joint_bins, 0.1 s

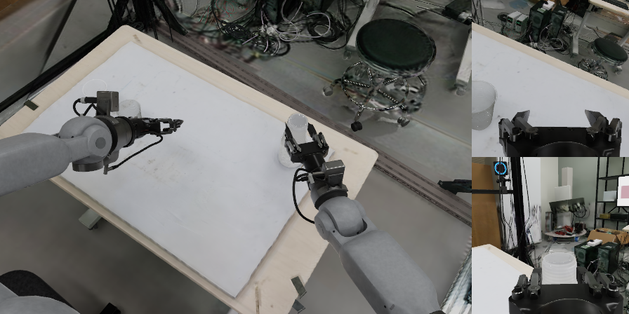R joints 1 82 -61 61 67 8 10, 686 243 170, 67 72 -17, 73 -68 1, 48. L joints 45 5 16 -100 -119 6 -11, 519 529 155, 76 4 -65, 29 -91 29, 88. Camera 92 27 1004, 44 29 -85, 56 -83 0

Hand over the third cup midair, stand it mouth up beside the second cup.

129 127 128 130 128 126 129 133 127 129 128 125 127 126 131 255
